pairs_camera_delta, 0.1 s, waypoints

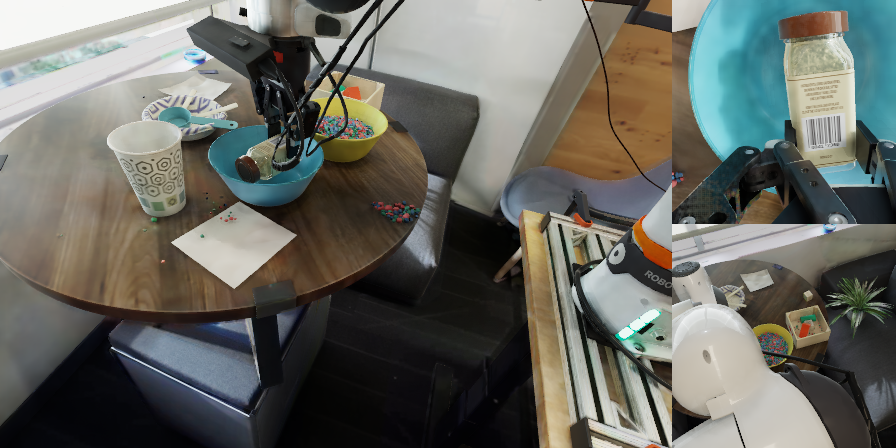R -85 -128 572, -10 74 67, -67 -55 50, 46. Camera 365, 10 -74 -67

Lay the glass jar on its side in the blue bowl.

position x=-6 y=+17 z=+16 rotation rx=+0.0 ry=+0.3 rz=-0.1 grip=-37
